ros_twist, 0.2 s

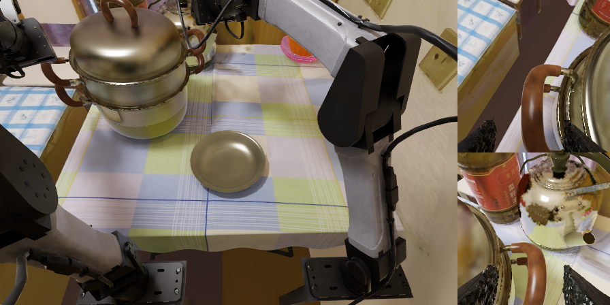R 550 86 293, 75 47 -46, 47 -87 -13, 49. L 383 427 277, 64 32 -70, 45 -89 2, 51. Camera -71 39 558, 59 -2 -81, -2 -100 1

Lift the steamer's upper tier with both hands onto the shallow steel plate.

right_twist: {linear: {x: 0.029, y: 0.027, z: -0.090}, angular: {x: 0.00, y: -0.02, z: -0.06}}
right_gripper: {position: 0.050}
left_twist: {linear: {x: 0.047, y: 0.015, z: -0.098}, angular: {x: 0.00, y: 0.03, z: -0.03}}
left_gripper: {position: 0.051}
